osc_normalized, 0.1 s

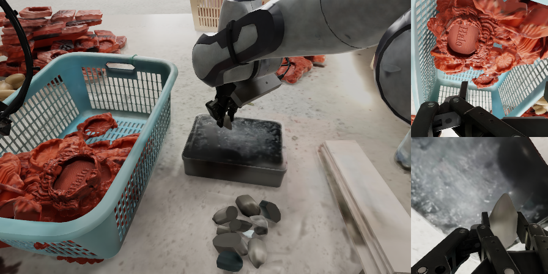R 638 -56 165, 11 3 -99, -57 82 -4, 35. L 344 365 390, 47 1 -88, -2 100 0, 88. Camera -4 36 672, 75 -4 -66, -5 -100 0

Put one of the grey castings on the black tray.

[0.085, 0.031, -0.002, -0.001, 0.002, 0.003, 1.00, 0.000, 0.000, 0.000, 0.000, 0.000, 0.000, -1.00]
